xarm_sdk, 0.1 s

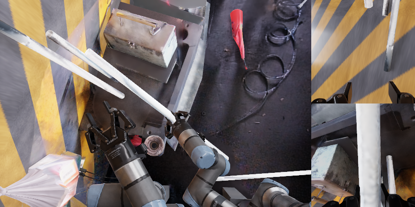R 455 112 1196, 56 45 -69, -73 67 -15, 32. L 408 268 1718, 85 53 -3, -52 83 -20, 57. Camera 298 4 2526, 16 13 -98, 3 -99 -13
right.set_servo_cartesian([455.5, 111.9, 1196.4, -167.7, 45.1, -124.1])
right.set_gripper_position(306)
left.set_servo_cartesian([408.4, 267.6, 1717.6, -97.5, 78.4, -65.5])
left.set_gripper_position(558)

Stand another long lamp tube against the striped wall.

right.set_servo_cartesian([455.5, 146.6, 1262.0, -161.6, 46.3, -112.2])
right.set_gripper_position(4)
left.set_servo_cartesian([408.5, 267.7, 1717.5, -97.5, 78.4, -65.5])
left.set_gripper_position(559)
